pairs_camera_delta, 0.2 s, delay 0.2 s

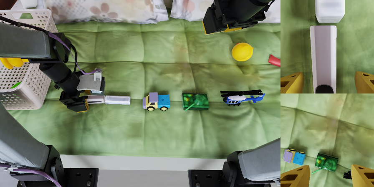R 200 -167 479, -16 17 97, 96 -18 19, 44. L -178 20 633, 32 54 78, -1 83 -56, 55. Camera 547, -1 -56 -83

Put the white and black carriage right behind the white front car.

L: position x=-14 y=-54 z=-79 rotation rx=+0.3 ry=-0.1 rz=+0.5 grip=+1
